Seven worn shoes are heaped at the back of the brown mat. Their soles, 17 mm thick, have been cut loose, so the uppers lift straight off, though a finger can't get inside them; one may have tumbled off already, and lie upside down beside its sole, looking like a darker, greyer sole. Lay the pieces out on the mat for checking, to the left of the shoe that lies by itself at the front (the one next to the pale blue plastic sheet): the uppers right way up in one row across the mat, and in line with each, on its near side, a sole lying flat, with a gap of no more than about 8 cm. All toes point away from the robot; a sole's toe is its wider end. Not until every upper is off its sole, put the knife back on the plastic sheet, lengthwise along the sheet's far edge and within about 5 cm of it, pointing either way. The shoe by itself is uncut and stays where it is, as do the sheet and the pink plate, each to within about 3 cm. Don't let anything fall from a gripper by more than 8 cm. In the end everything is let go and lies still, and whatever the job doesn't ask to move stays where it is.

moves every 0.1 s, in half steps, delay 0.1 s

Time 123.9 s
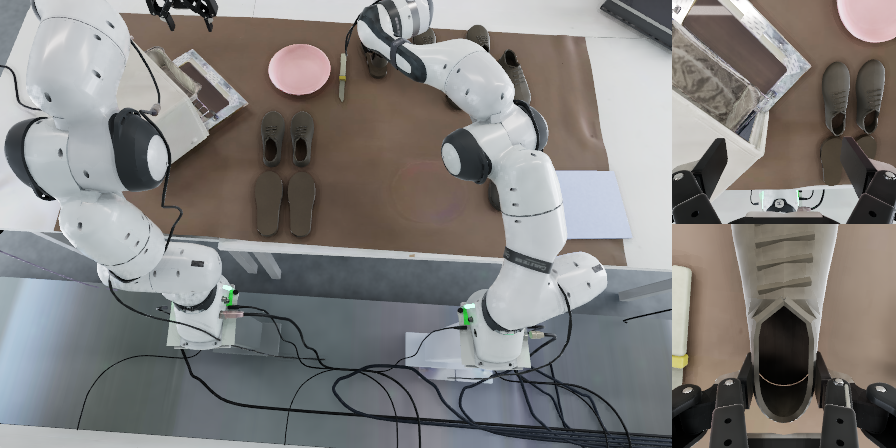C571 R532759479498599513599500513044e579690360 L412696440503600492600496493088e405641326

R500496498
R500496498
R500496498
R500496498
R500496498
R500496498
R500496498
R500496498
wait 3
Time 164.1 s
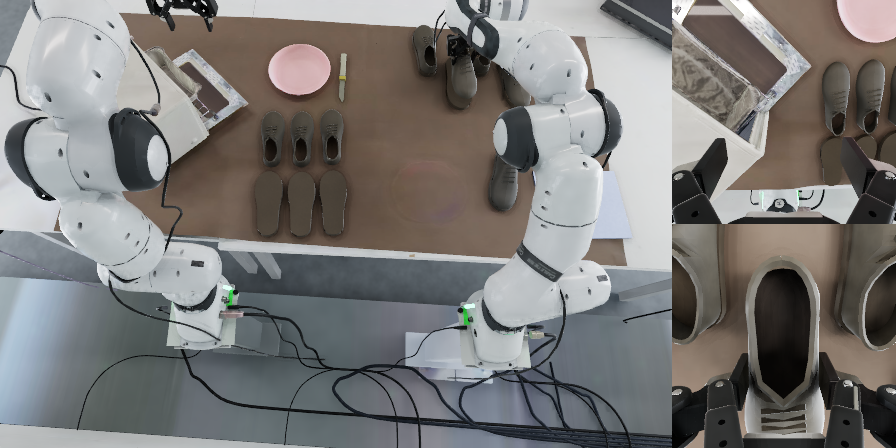C571 R595758472500600500600500504053e600670354 L412696440503600492600496493088e405641326

R496500496500500500490
R494498494500496500490
R481494483500480500490
R468488472500462500490
R456488463500448502490
R449486455502442504490
R449486451502440504490
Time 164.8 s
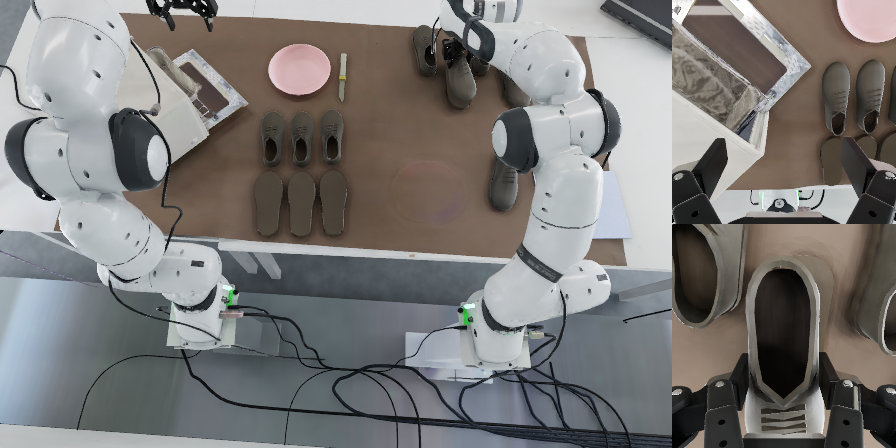C571 R589759469501600499597499523053e599668352 L412696440503600492600496493088e405641326

R451488449502438504490
R453488447500438502490
R453490449500438502490
R453490449502438502490
R453492451502438504490
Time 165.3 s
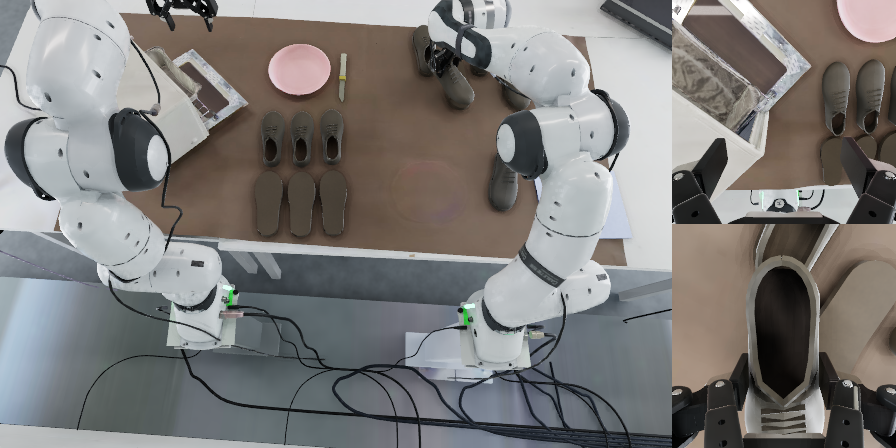C571 R580758462501600499583500556053e598662347 L412696440503600492600496493088e405641326

R455492451502438504490
R457490451502438502490
R457490451502440502490
R455490453502440502490
R455490453502438502490
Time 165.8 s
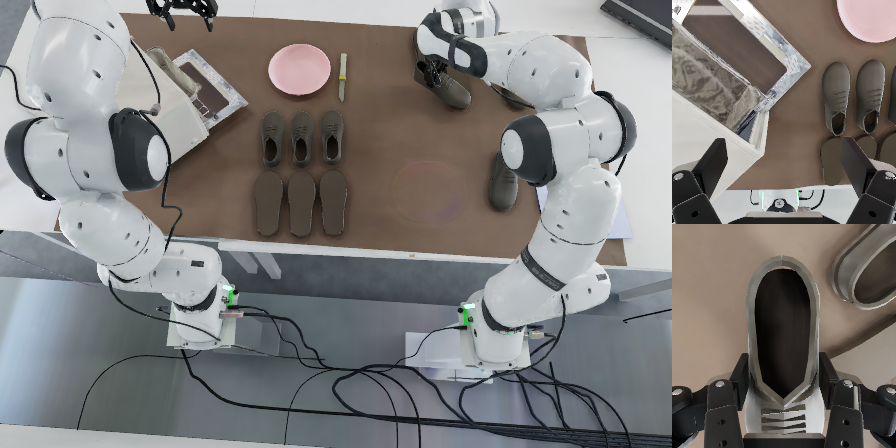C571 R570758454501600499557500582053e597658342 L412696440503600492600496493088e405641326

R455490453502438502490
R457490453502438502490
R457490453502438502490
R459490455502440502490
R459490455502440502490
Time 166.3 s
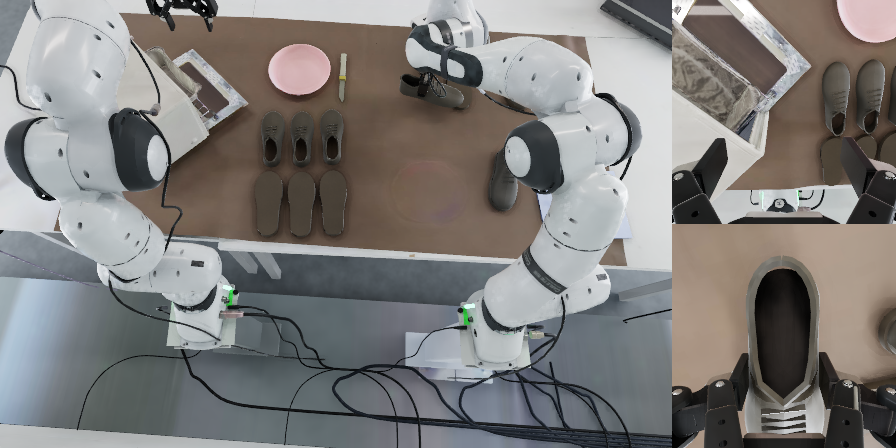C571 R561758447501600499523501597053e596655338 L412696440503600492600496493088e405641326

R459490455502440502490
R457490457502438502490
R457490457502438502490
R457488457502438502490
R459490457502440502490
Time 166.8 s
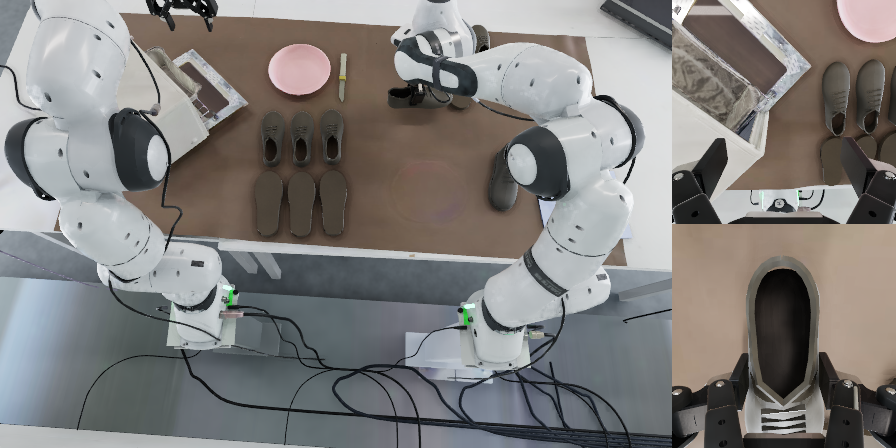C571 R552758439501600499487501599053e595652335 L412696440503600492600496493088e405641326

R459490457502440502490
R459490459502440502490
R459490459502438502490
R459490459502438502490
R459492459502438502490
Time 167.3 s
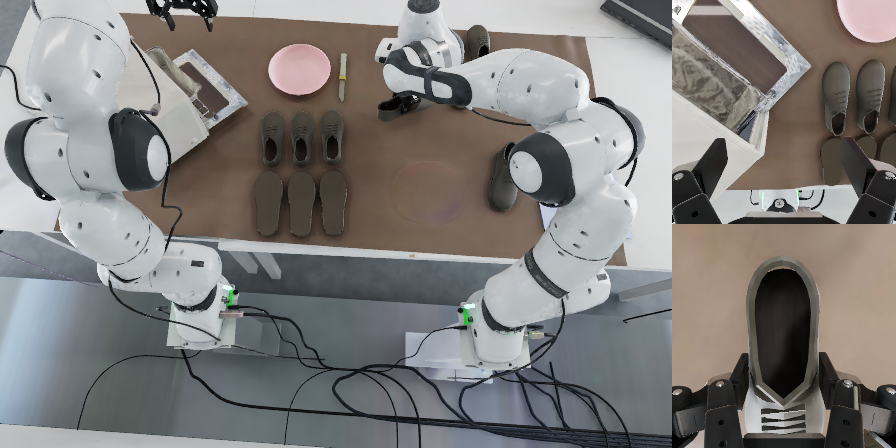C571 R543758432501600499452502588053e594651332 L412696440503600492600496493088e405641326

R459492459502440502490
R459492459502440502490
R459492461502440502490
R459492461502440504490
R459492461502440504490
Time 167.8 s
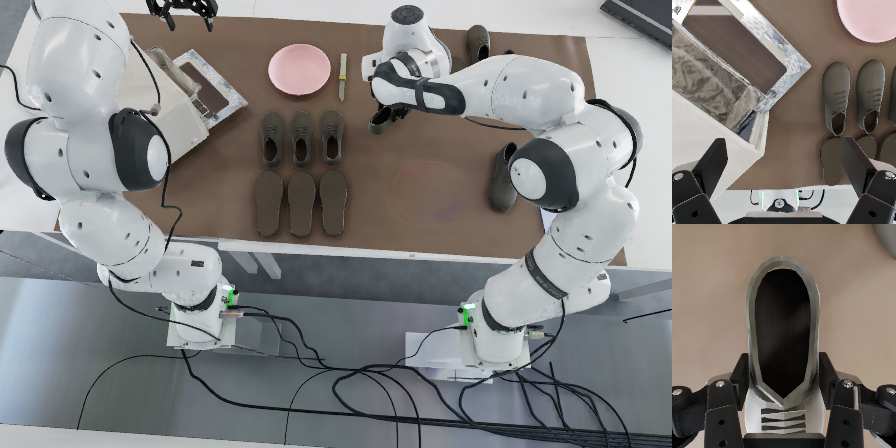C571 R533759424500600498424502565053e593650330 L412696440503600492600496493088e405641326

R459492461502438502490
R459492461504438502490
R457492461504438502490
R457494461504440502490
R460498463502440502490
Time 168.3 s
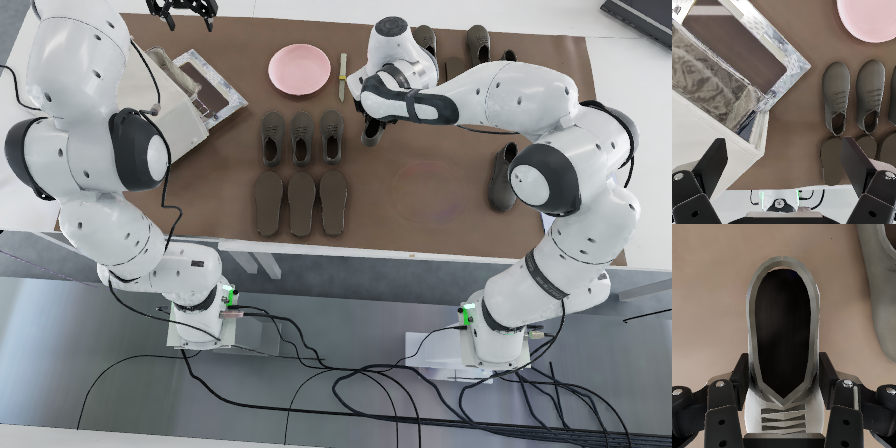C571 R524760417500600498405501533053e592649329 L412696440503600492600496493088e405641326

R460510463502440502490
R460520465502440502490
R470538476502456502490
R483546489502472504490
R490550501500484504490
